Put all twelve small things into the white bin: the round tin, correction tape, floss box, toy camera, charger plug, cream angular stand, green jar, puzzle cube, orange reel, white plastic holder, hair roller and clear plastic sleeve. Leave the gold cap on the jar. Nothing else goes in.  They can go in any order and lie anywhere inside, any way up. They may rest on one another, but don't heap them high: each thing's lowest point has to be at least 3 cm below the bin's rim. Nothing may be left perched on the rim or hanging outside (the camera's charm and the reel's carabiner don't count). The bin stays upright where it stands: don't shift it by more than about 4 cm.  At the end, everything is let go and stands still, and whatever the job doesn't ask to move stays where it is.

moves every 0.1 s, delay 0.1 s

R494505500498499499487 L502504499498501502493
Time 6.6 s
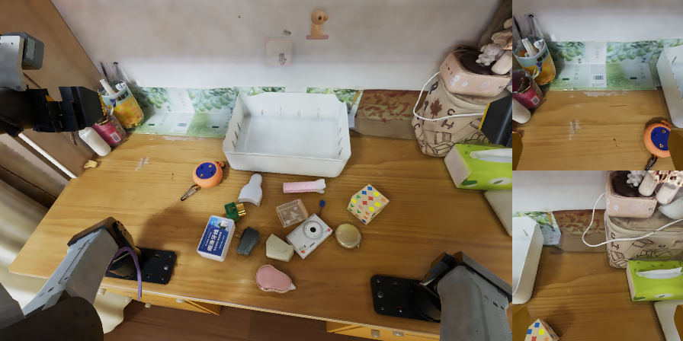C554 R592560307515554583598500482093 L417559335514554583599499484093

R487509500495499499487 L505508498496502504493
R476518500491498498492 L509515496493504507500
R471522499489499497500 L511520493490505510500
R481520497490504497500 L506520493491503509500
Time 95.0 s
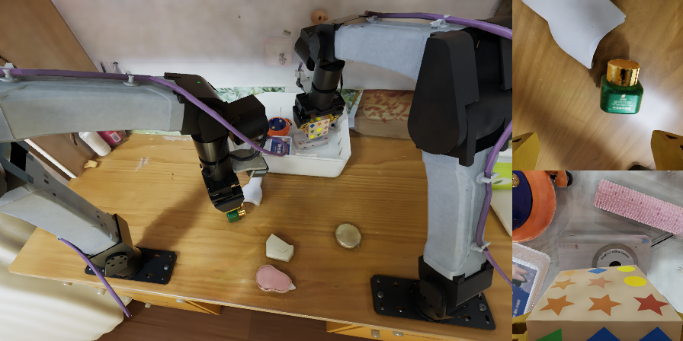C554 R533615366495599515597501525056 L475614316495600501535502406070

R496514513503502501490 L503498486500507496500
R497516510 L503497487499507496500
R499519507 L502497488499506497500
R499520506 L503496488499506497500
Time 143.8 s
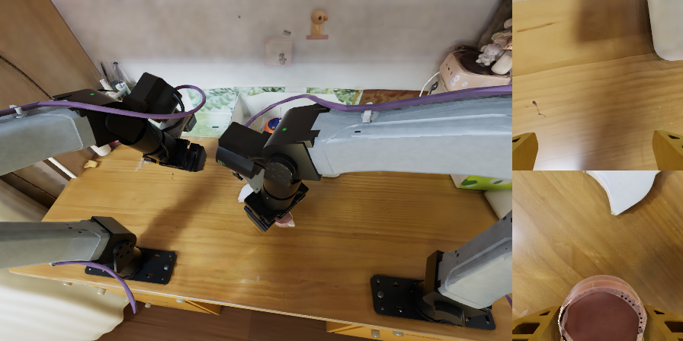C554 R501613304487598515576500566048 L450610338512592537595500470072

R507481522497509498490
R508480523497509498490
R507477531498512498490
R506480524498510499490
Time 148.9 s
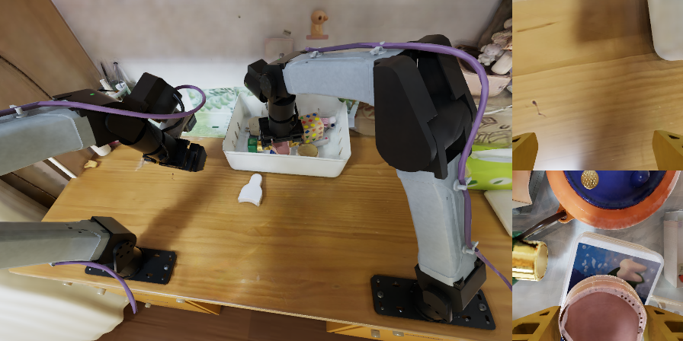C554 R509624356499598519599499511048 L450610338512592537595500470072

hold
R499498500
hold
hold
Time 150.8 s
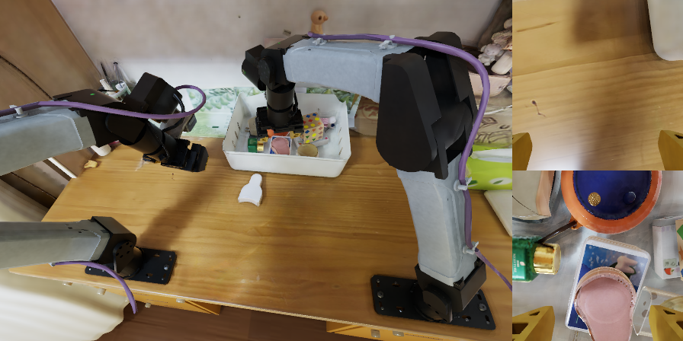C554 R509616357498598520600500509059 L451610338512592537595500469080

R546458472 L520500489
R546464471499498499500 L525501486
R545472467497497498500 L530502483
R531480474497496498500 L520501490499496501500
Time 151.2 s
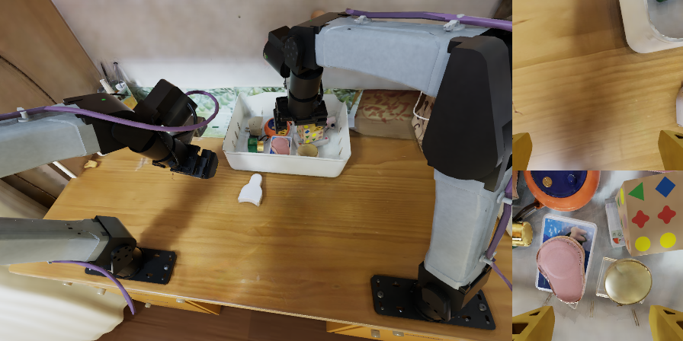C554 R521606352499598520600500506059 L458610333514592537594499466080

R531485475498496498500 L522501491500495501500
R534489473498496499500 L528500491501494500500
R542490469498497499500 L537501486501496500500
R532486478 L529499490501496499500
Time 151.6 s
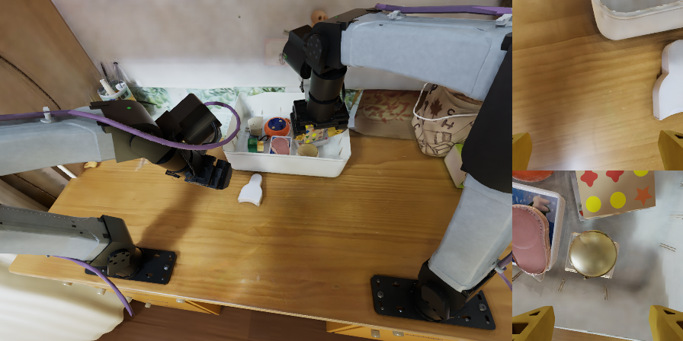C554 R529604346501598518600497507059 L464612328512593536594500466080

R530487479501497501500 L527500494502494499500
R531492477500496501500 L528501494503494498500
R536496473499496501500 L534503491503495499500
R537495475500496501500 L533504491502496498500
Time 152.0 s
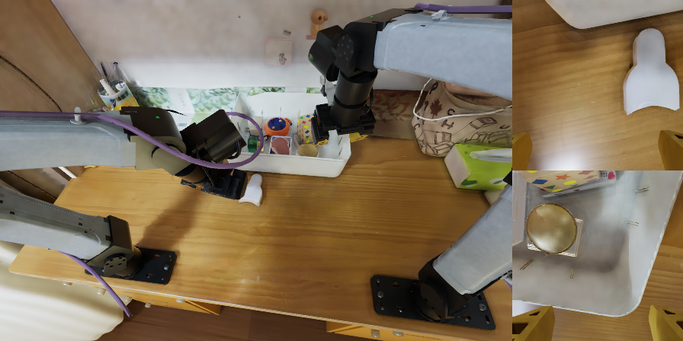C554 R542604338504599516600495505059 L474615322511593535594501466080

R530494478501495502500 L529502495502496498500
R523495481502495503500 L523501498503496498500
R514495486502495503500 L518499499503496499500
R511496488502495503500 L515499500502497499500
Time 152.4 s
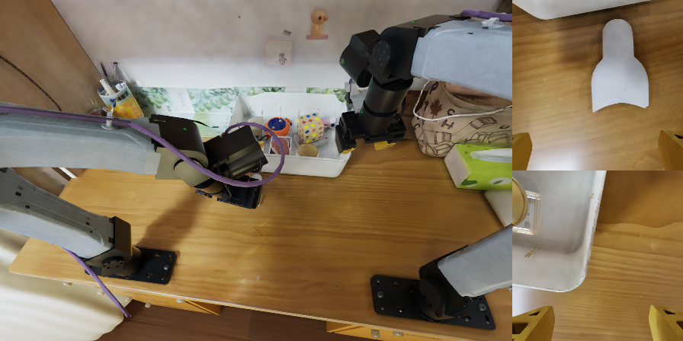C554 R553604333505599514600494505059 L481618319511593535595501467080

R509496490502495503500 L513498501502497499500
R509497489501496503500 L511498502
R507496490501496504500 L511499501
R505496491502496504500 L510499501
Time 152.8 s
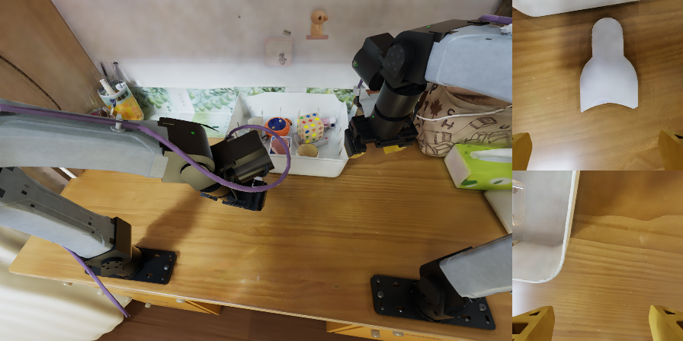C554 R558604330506599514600493506059 L483618317512593536595500469080

R502496492502496504500 L509498502
R502496492502497504500 L508497503
R503496493502497504500 L507497503
R504497492502497503500 L507497503
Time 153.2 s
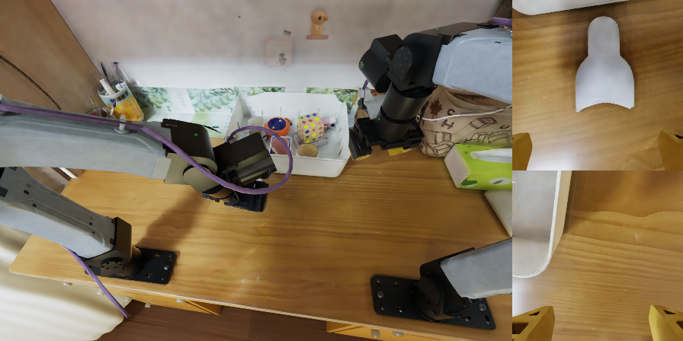C554 R560605329506599514600493506059 L484619317512593536595500470080

R502496493502497503500 L506497503
R499495494502497504500 L506497503
R498495495502497504500 L506497503
R498495495502497504500 L506497503
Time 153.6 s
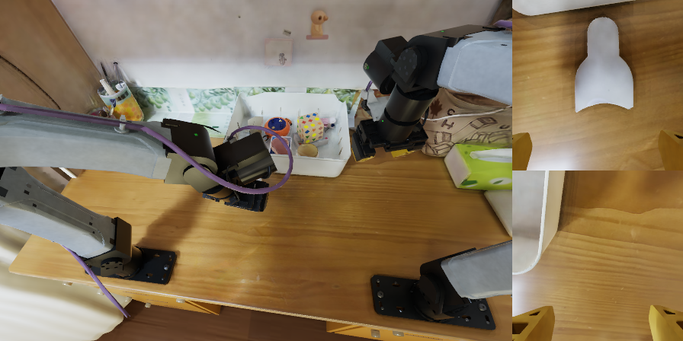C554 R561605328506599514600493507059 L484619317512593536595499470080

R497495495502497504500 L506497503
R497495495502497504500 L504498502
R497495495502497504500
R497495495502497504500
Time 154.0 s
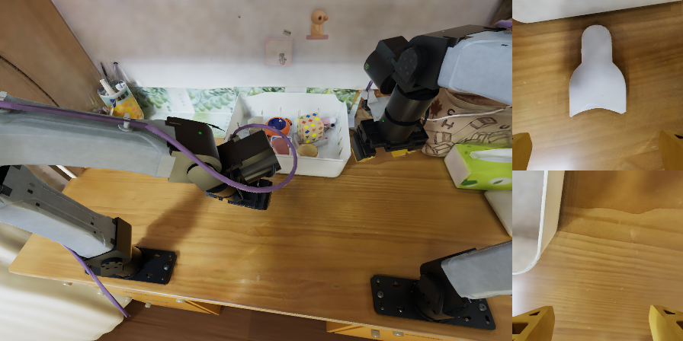C554 R561605328506599514600493507059 L486618318512592537595499470080

R497495495502498504500
R497495495502498504500
R497495495502498504500
R498495495502498504500
R497495495502498504500
R498495496501498503500
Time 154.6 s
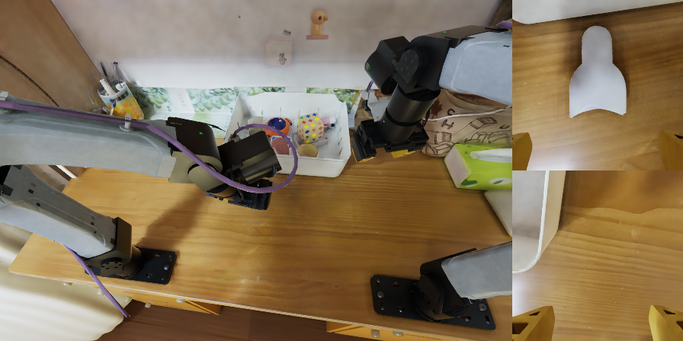C554 R561605328505599514600494507059 L486618318512592537595500470080

R498497497501498502500
R498497497501498502500
R498497497501498502500
R498497497501498502500
R498497497501498502500
R498497497501498502500
R498498497
R498499498
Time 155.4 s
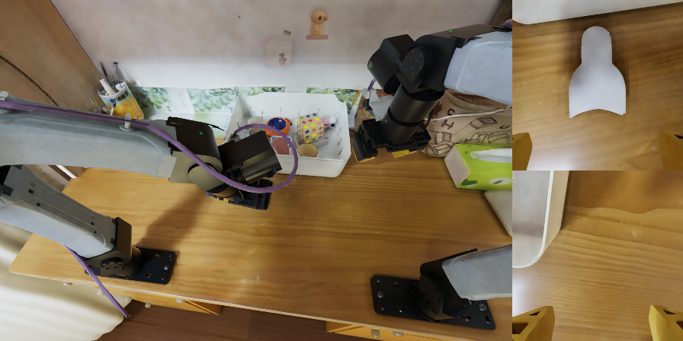C554 R561604327504599516600495508059 L486618318512592537595500470080

hold
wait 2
L500506500
L499512499
L500521502500499500500
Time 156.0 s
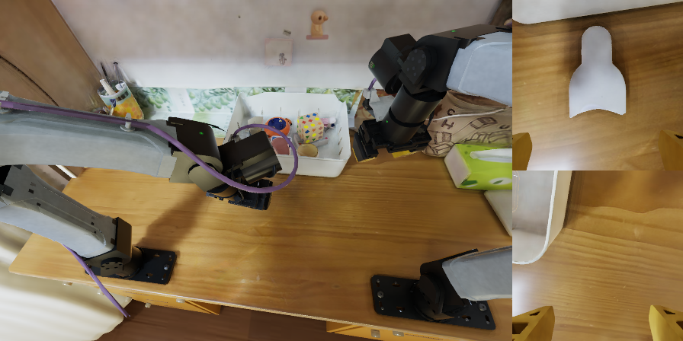C554 R561604327503599516600496508059 L486618318512592537595500470080

L499527503
L499525504
L500522506
L503518507
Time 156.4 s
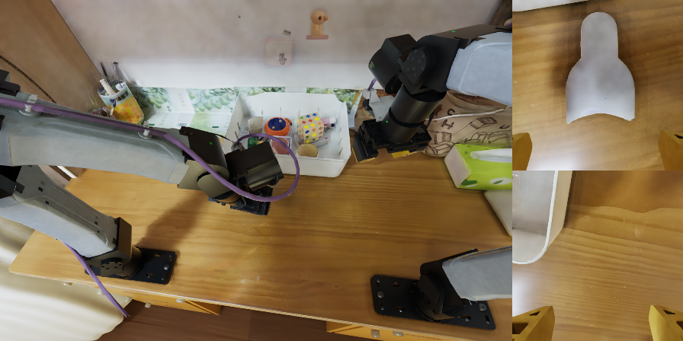C554 R560604327503599516600496509059 L486624318509593537595502470080

L502518508
L499515508
L498513508
L499513507
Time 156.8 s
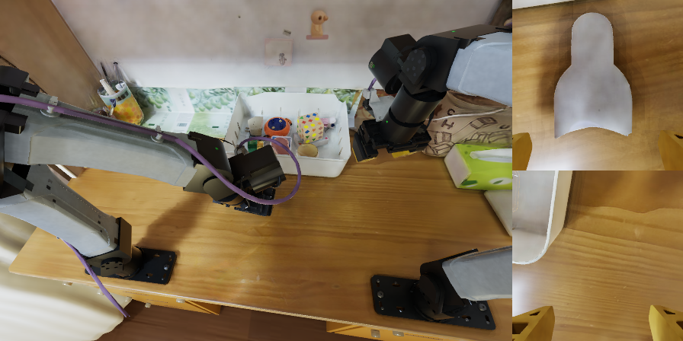C554 R560604327503599516600496509059 L487627319511592537596501471080

L499515507
L498514506
L497513506
L497512506
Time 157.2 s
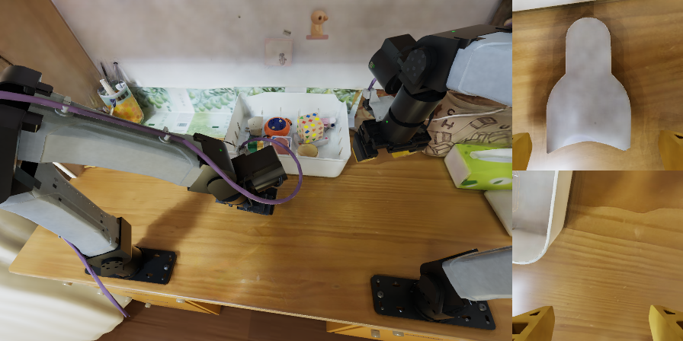C554 R560604327503599516600496509059 L488629320511592538596500471080

L497511505
L496510504
L495508502
L495508502
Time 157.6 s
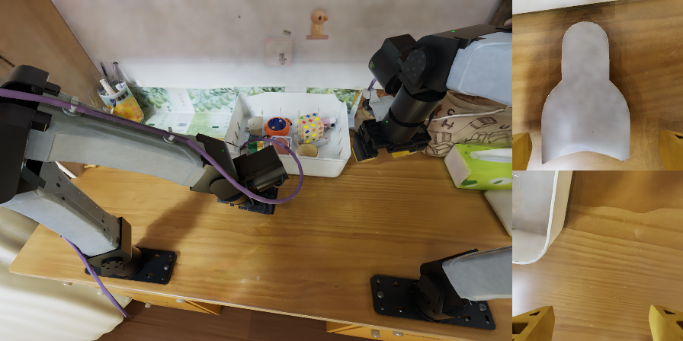C554 R560604327503599516600496509059 L489630321511592538596500471080

L495508502
L494508502
L494508502
L494508502
L494508502
L494508502
L495506501
L499503500
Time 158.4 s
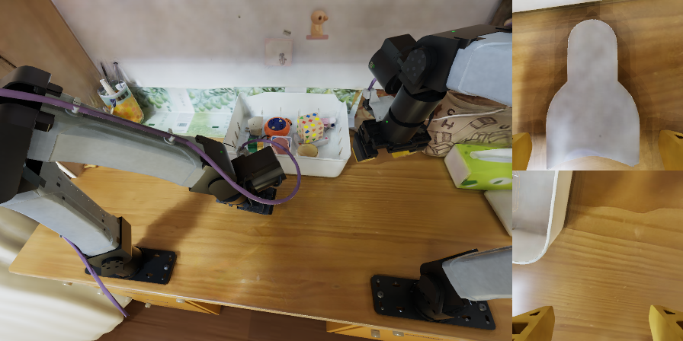C554 R560604327503599516600496509059 L488631321511592538596501471080

hold
hold
hold
hold
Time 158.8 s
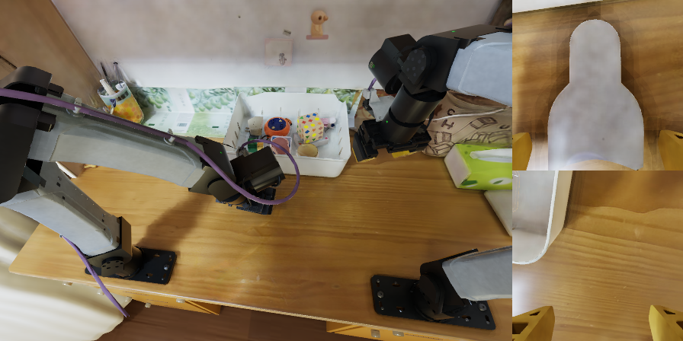C554 R560604327503599516600496509059 L488632322511592538596501471080

L500501499499500500460
L500501499499500500460
L500501499499500500460
L499501499499500500460
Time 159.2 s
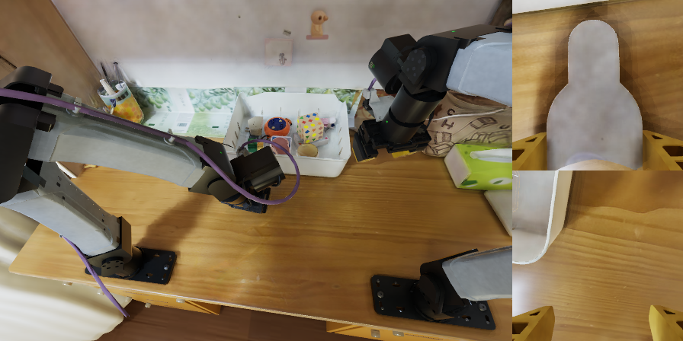C554 R560604327503599516600496509059 L488632322511592538596500471053

L499501499499500500460
L499501499499500500460
L498495494
L497489489
L496472485
L496456483
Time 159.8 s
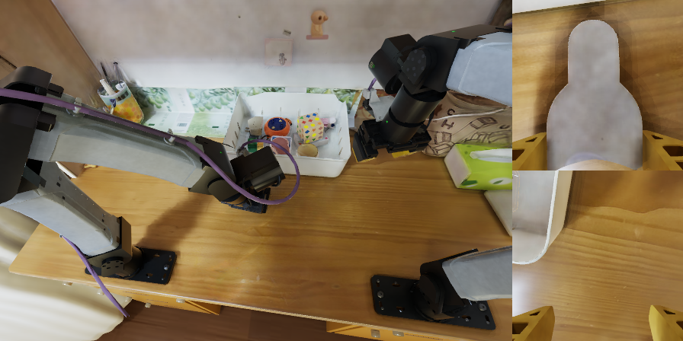C554 R560604327503599516600496509059 L487631321511592538596501471054

L499434487499501500490
L502419494
L498422503499506502490
L489432508497511506490
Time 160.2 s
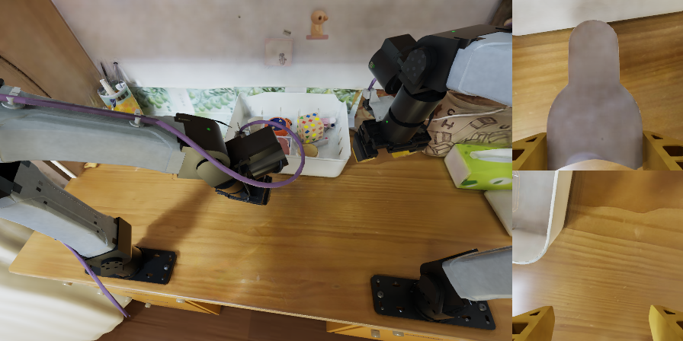C554 R560604327503599516600496509059 L490614320514591538595498469054

L483456514495518511490
L483472519494523512490
L486485519494528512490
L492491519494531511490
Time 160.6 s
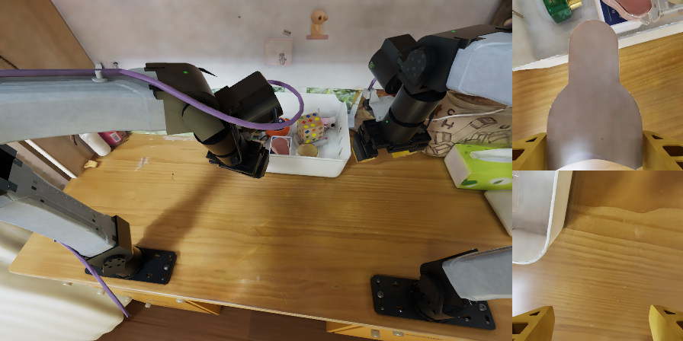C554 R560604327503599516600496509059 L488601327513593534590503457054

L497493520494532509490
L500492521494533508490
L501490522494533506490
L502489522495533505490
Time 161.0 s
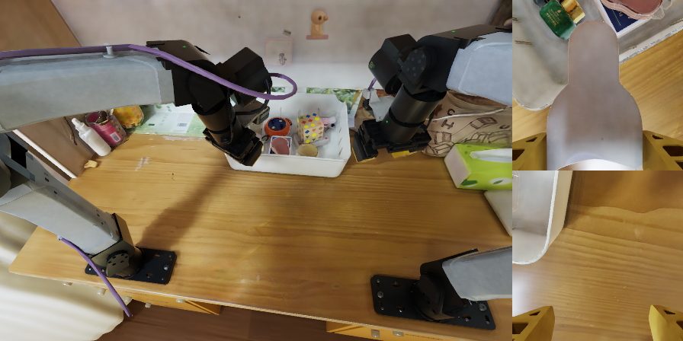C554 R560604327503599516600496509059 L485601336510596525576509435054

L502491521494533504490
L501493520494533504490
L501494520494534503490
L501495520494534502490
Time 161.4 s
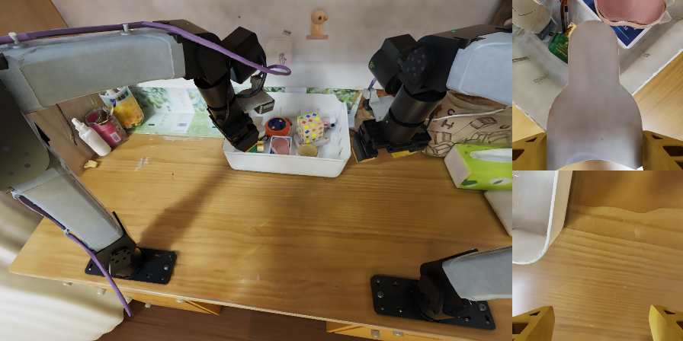C554 R560604327503599516600496509059 L485601346511598518554509417054

L501494520494533501490
L502493520494533501490
L502494519494533500490
L501495518493533500490
